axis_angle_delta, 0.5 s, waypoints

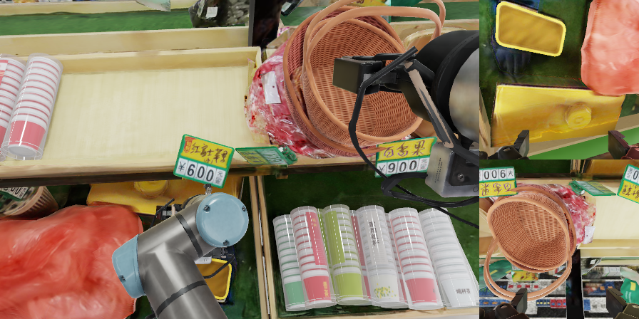R 395 -165 807, 85 0 -53, 0 100 0, 88. L 438 122 371, 48 29 -83, -6 95 30, 88. Camera 94 21 1046, 59 -3 -81, -6 -100 0

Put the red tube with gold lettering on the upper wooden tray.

right position: 0.0 0.0 0.0; gripper: 8.8
left position: -0.1 -22.0 -10.8; rotation: -0.94 0.32 -0.14 12.7
